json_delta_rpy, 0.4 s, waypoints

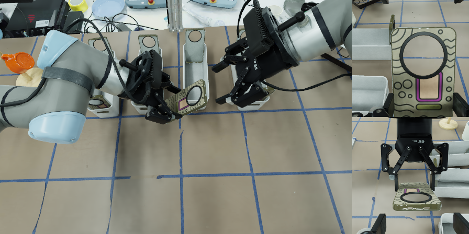R 480 -94 306, 0 71 -71, 100 0 1, 87. L 478 -4 225, 0 -71 -71, -100 -1 0, 76. Camera 224 -14 693, 42 4 -91, -2 -100 -5

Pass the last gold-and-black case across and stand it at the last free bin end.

{"right": {"position": {"x": -0.8, "y": 39.3, "z": -38.2}, "grip": 1.00}, "left": {"position": {"x": -0.3, "y": -0.8, "z": -0.2}, "rotation": {"roll": 0.0, "pitch": 0.1, "yaw": -0.1}, "grip": 0.42}}
